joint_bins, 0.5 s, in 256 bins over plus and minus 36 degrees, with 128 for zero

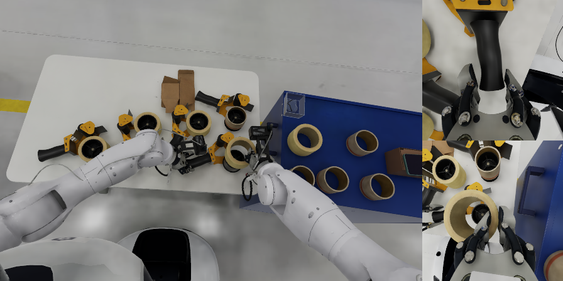R joints -76 7 49 -115 7 18 4, 391 -423 165, 66 4 -75, 3 -100 -3, 15. L joints 33 -103 -22 -45 52 -25 -48, 375 -201 39, -1 -52 -85, -97 -21 14, 54. Camera 154 -205 934, 34 -8 -94, -3 -100 8

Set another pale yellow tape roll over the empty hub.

124 117 128 137 116 122 128 0 128 128 128 128 128 128 128 29
